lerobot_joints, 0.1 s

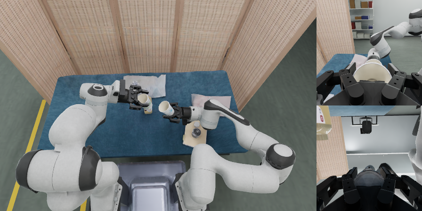R joints -102 80 68 -149 18 129 11, 384 -111 223, 1 99 17, -100 0 1, 51. L joints 8 -22 -14 -150 -83 102 84, 388 -10 370, 2 -95 -31, -100 -1 -4, 68. Camera -171 -34 1225, 51 -3 -86, -5 -100 1
{"right_j1.pos": -102.4, "right_j2.pos": 80.2, "right_j3.pos": 68.3, "right_j4.pos": -148.5, "right_j5.pos": 17.5, "right_j6.pos": 128.6, "right_j7.pos": 10.9, "right_grip.pos": 60, "left_j1.pos": 8.3, "left_j2.pos": -21.8, "left_j3.pos": -13.7, "left_j4.pos": -150.0, "left_j5.pos": -83.2, "left_j6.pos": 102.3, "left_j7.pos": 84.1, "left_grip.pos": 80}

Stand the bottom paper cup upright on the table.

{"right_j1.pos": -103.6, "right_j2.pos": 79.4, "right_j3.pos": 67.8, "right_j4.pos": -146.9, "right_j5.pos": 16.8, "right_j6.pos": 125.3, "right_j7.pos": 10.6, "right_grip.pos": 60, "left_j1.pos": 10.7, "left_j2.pos": -22.2, "left_j3.pos": -13.0, "left_j4.pos": -150.3, "left_j5.pos": -75.6, "left_j6.pos": 102.4, "left_j7.pos": 82.9, "left_grip.pos": 80}
